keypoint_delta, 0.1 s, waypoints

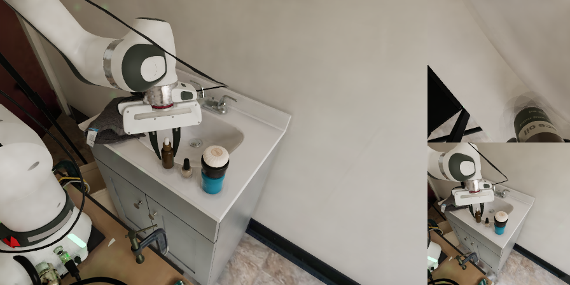R -101 485 459, 5 98 -19, 95 1 32, 35. Camera 548, 5 69 72, 100 -7 0

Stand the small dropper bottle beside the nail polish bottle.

R503508497535500511469498489
